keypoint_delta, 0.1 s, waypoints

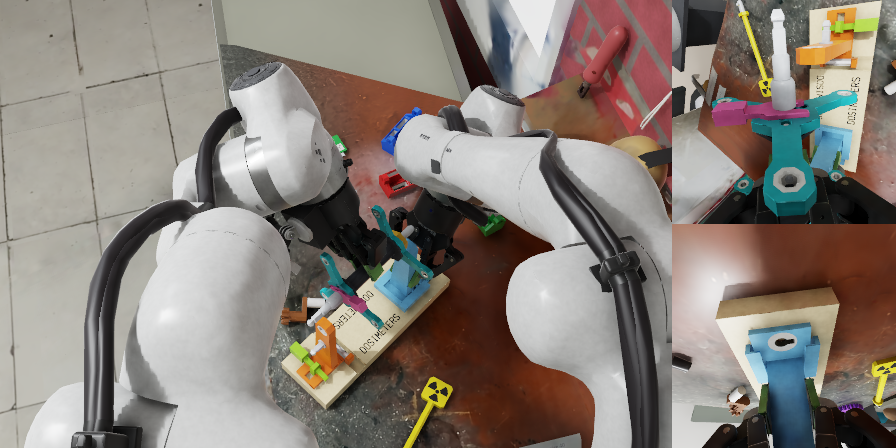R 114 1136 589, -34 87 -36, 72 0 -70, 35. L 47 990 520, 41 86 -29, -66 50 55, 22. Camera 1208, 0 86 51, 100 0 0

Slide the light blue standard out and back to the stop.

R504500504525500476475500524 L499501499516488488487510512
